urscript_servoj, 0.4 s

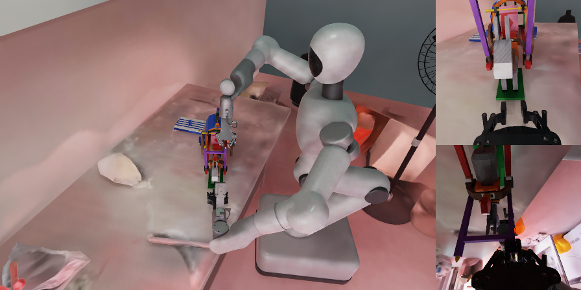R joints 113 11 -106 -78 -109 -48 -49, 412 116 238, -3 39 -92, -100 -7 0, 10. L joints -62 54 103 -54 -81 -37 -73, 436 222 63, 15 -96 -24, -99 -15 -3, 24. Camera 349 975 1016, 8 -74 -66, -99 -11 0
servoj([1.9704, 0.1934, -1.8562, -1.3685, -1.9010, -0.8376, -0.8512]) # right
rq_move(220) # right
servoj([-1.0802, 0.9356, 1.7971, -0.9432, -1.4088, -0.6494, -1.2678]) # left
rq_move(167) # left

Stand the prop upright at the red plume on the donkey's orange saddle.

servoj([1.9526, 0.2691, -1.8691, -1.4295, -1.8735, -0.7735, -0.8081]) # right
rq_move(255) # right
rq_move(169) # left
